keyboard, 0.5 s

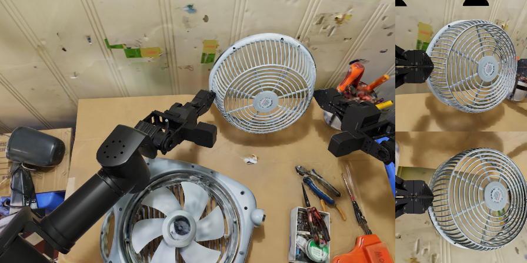R 347 718 449, -38 45 81, -3 -88 47, 0. L 34 719 443, 50 40 77, 2 88 -47, 0. Camera 907, 0 91 42, 100 0 0

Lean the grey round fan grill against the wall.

R> d2 f13 w22 q2 j1 L> d2 f9 w10 q2 j1
